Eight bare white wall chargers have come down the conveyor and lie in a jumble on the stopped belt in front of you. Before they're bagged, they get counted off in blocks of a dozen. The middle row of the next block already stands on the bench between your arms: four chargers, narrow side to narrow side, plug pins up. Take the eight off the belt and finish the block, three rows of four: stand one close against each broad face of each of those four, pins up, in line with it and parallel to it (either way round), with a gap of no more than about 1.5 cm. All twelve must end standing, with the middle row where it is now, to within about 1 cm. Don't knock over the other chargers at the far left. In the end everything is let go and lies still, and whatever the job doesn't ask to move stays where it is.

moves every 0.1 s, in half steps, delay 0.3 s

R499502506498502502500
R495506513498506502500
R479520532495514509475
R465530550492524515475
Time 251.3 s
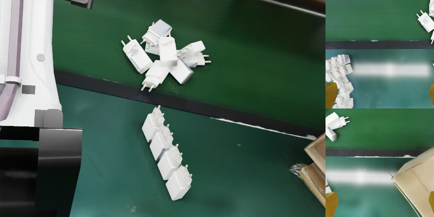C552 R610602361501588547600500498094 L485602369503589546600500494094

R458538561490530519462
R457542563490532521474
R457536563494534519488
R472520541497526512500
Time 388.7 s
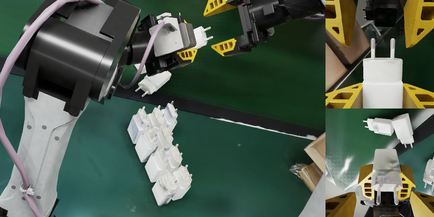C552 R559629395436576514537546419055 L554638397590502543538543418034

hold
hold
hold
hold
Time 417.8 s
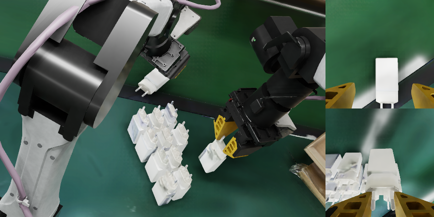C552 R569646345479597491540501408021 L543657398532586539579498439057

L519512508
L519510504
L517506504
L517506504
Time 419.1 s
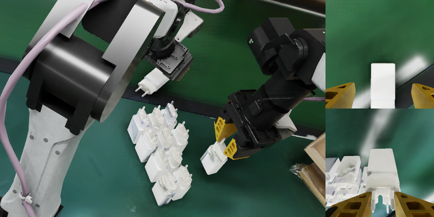C552 R570647345481598492539500408021 L546660399532586539580497440057

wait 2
R486504502 L502514502
R474510503 L505528506
R464520504 L507544505
R466528502494504501490 L506550501
R474528501492506499490 L501546494494500503500
R478528498492506499490 L497544490492500505500
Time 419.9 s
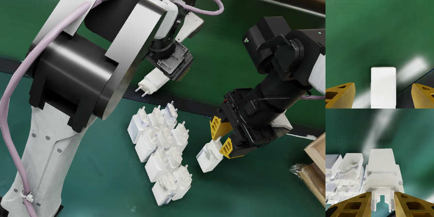C552 R568647345480598493541502409021 L546661400533586539580497440057

R478524498494506499490 L497540490494500503500
R480524498492504499490 L497536492
R486522498492504499490 L497532490
R486520500492504499490 L494534487494500503500
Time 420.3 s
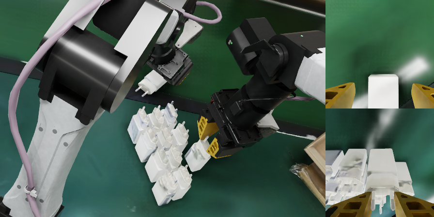C552 R563650346480598494541503409021 L548667402533586539579497439057

R486520500494504499490 L494538485494500503500
R488518499494504499490 L494536485494500503500
R492520497494504499490 L492532483494500503500
R494520497494502497490 L492528483492500503500
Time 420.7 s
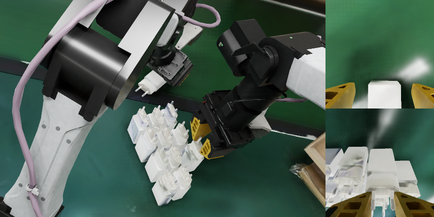C552 R560652346480598494540502408021 L549669404533586540579498439057

R496518496494502497490 L490524483492500503500
R498516498494502499490 L490522483494500503500
R498514498494502499490 L490520483494500503500
R498512498494502499490 L490518483494498503500
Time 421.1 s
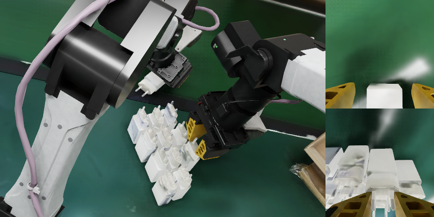C552 R559653346480598494540502408021 L549670404533586540579498439057

R500512498494502499490 L492516487
R500510498496502498490 L495510492
R500508498 L498504496
R500506500
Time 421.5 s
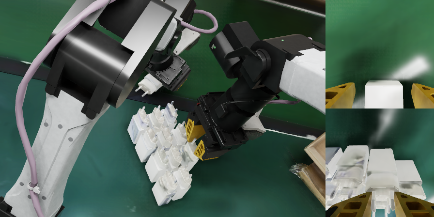C552 R559654346480598493540502408021 L549672403532587538579497439057

hold
hold
hold
hold
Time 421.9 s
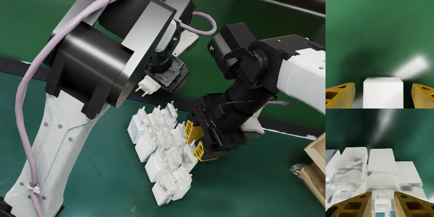C552 R559655346480598492539500408021 L548673402532587538580497440057

hold
R500504500 L500500500500502502460
R500508500 L500500500502502502460
R500506498498500498514 L500500500502502502464
R500504498498500498506 L500500500500502500467
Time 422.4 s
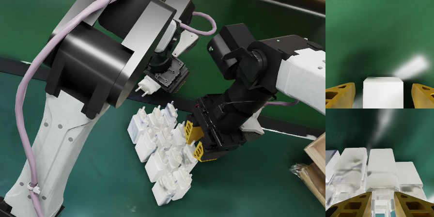C552 R559655346481598492539500408021 L548673402532587537580497440046

L500500500500500500467
L500500500500500500467
hold
hold
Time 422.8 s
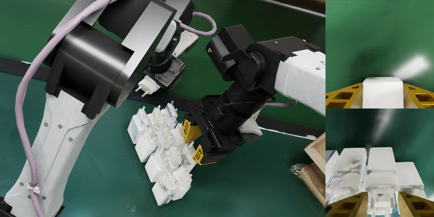C552 R558656346480598491539500408028 L548673402532587538580497440034

hold
R501484506502500502500 L499488508502502500490
R501468510506500503500 L498476518
R502440514509500505512 L494454535504502498490
R504414520513500509512 L494430553503500494490
R504398532526504517523 L494414569504488485490
R509392541535508524518 L492412569500478480490
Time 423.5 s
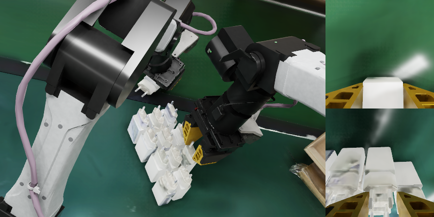C552 R559655345481598490539498408029 L548673401531588536579497439034

R514400557539510526509 L495430547493470475490
R516410569537510528500 L501448528491466471490
R512434557528506521500 L502464518491470475490
R511436563530504521500 L503466510489470475490
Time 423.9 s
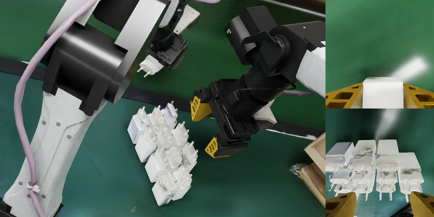C552 R560644349475597500535509407055 L546663408532587537583494444034

R512432571533504523500 L503466508491468473490
R514430573533504523500 L501464510491470475490
R514430573531506523500 L499462506491468473490
R515432577531506525500 L498462502489464471490
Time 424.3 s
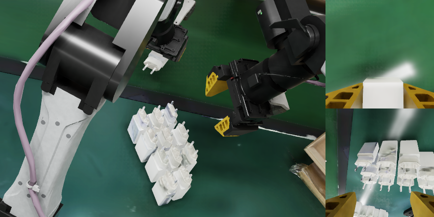C552 R563637358467594513527522406055 L546661409534587536589483457034

R511444565526506519500 L498462502491468475490
R511446563527506521500 L498456500493466473490
R511442567529508525500 L498448502492462469490
R508448570533510528500 L500444500490458465490
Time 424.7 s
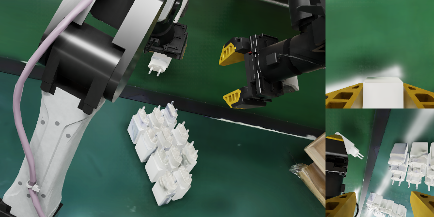C552 R565630370459587528518537409055 L547662408536586535592473472034

R498460559534512530500 L500442500490456465490
R488486538525510525500 L500442498488454465490
R483510514515510523500 L500444498488454465490
R486500504510506515500 L500446500488454463490
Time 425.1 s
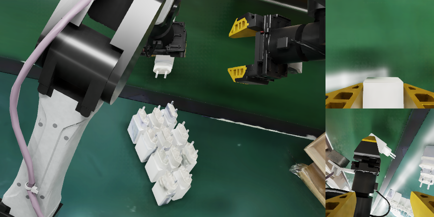C552 R567624382452575545508555417055 L547661407539585536592462490034

R492490497505504511500 L502446498486454463490
R493480495507500507500 L500448496486454463490
R495478494507498505500 L500446498488452463490
R495478492506498503500 L502444496488454463490
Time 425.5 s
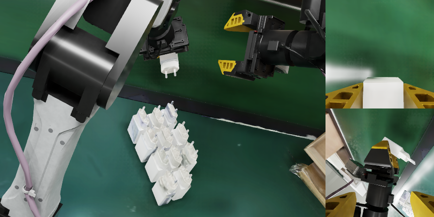C552 R565628387448567553499561421055 L548658406542582538586451513034

R495476492506498503500 L502444496486454465490
R495476492506498503500 L504444496486454465490
R497476494508498503500 L506446495488454463490
R497480494506498503500 L504446496488454463490
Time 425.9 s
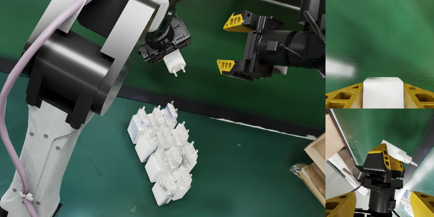C552 R565628387448567553497561420055 L547656405544580541573442536034

R498488496 L505448491486454465490
R498496498 L507448491486456465490
L507448493488456465490
L504448496488454467490
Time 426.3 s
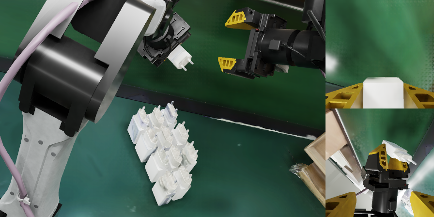C552 R564626387447565554497563422055 L547654404545577545554436555034

L501448494486454467490
L502450496488454467490
L502452498490456467490
L502458500493464475490
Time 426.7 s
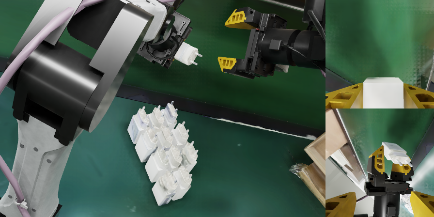C552 R564625386446564554497563422055 L548651402546575548532436570034

L500462500496474480490
L500464502500484486490
L498464502503490490490
L500462502505494493490
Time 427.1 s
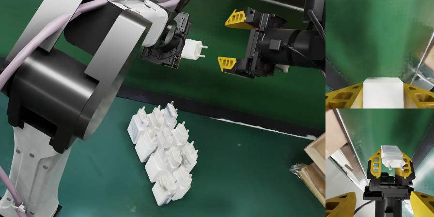C552 R564625386446564554497563422055 L549649401546573551510439578034

L500462502505496493490
L500462502508496495490
L500468502506498495490
L500480502
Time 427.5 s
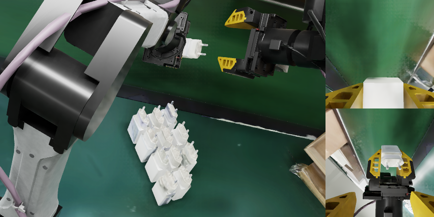C552 R564625386446564554497563422055 L549649401545573552505440580034

L500494502
hold
hold
hold
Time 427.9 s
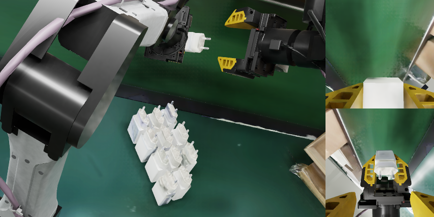C552 R564625386446564554497563422055 L549645401546570554503438578034

L500496502
L500496502
L500496504
L502496504
L502496504
L502496504
L500496504
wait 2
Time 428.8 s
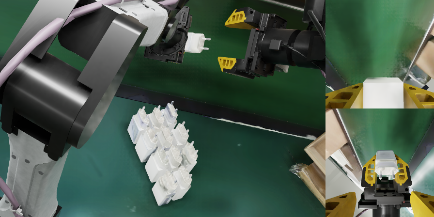C552 R564625386446564554497563422055 L549645401546571554503438579034

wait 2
R493510507
R485520514
R485524510
R487536509494500501500
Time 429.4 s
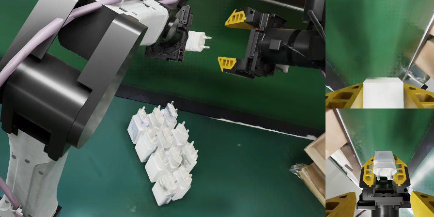C552 R564625387446564555497563423055 L549644402546570554502438578034

R489542511492500501500
R487544511490500499500
R487542509490500499500
R493532509494500499500
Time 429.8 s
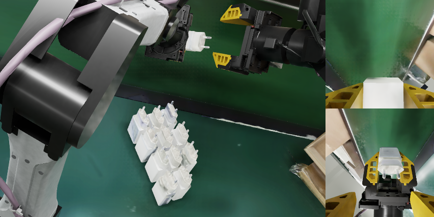C552 R561625388444561556496566425055 L549644402546570554502438578034

R495530509494500499500
R493532509494500499500
R491536511492500499500
R493534507492502499500
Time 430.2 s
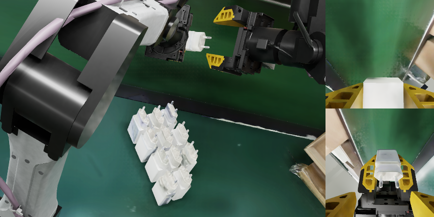C552 R560628390444561555496565424055 L549644402546570554502438578034

R495530507492502497500
R496526504494502497500
R499524506494502497500
R501524506494502497500
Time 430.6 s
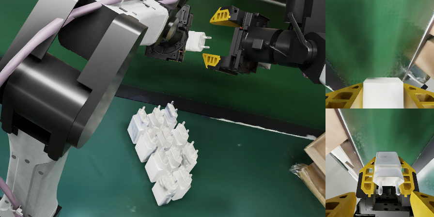C552 R558629391443561555496565424055 L549644402546570554502438578034

R501524506494502497500
R501522506
R501520506
R502516504
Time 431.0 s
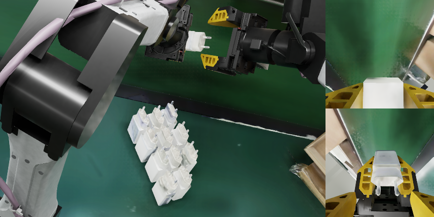C552 R558630391443561554496564424055 L549644402546570554502438578034

R502508502
hold
hold
hold
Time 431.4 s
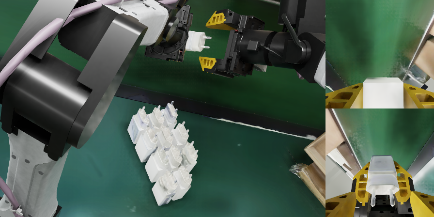C552 R558632391444563553497563422055 L549644402546570554502438578034

R500500500500500500460
R498500500500500500460
R498500500500500500465 L502502500500500500519
R500500500500500500479 L500502500500500500519
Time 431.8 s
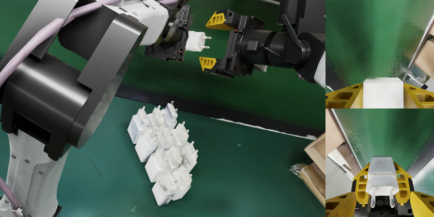C552 R558633391444563553497563422045 L549644402546570554502438578034

R500498500500498500480 L500502500500500500516
R500498500502498502480
hold
hold
